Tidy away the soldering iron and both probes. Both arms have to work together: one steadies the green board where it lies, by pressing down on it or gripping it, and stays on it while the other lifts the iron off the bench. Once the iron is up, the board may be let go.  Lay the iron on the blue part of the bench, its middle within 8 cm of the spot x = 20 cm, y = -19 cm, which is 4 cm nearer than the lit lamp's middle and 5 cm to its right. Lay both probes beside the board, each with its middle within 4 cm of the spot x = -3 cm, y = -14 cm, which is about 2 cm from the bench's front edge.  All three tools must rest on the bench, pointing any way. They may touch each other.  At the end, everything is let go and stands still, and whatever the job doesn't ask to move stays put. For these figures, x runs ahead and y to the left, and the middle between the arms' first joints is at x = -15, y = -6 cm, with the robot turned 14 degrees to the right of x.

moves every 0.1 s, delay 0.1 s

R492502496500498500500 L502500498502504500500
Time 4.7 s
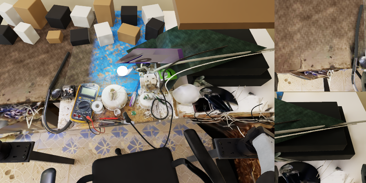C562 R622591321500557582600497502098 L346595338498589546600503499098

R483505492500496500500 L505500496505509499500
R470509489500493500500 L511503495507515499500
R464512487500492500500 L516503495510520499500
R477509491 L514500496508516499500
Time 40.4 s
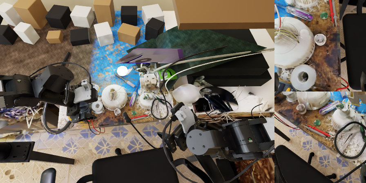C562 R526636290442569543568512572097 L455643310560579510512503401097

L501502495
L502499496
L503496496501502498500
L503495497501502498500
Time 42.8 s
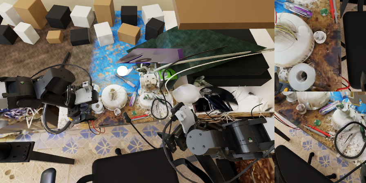C562 R526636290442569543568512572097 L455645310559580510512503401097

done
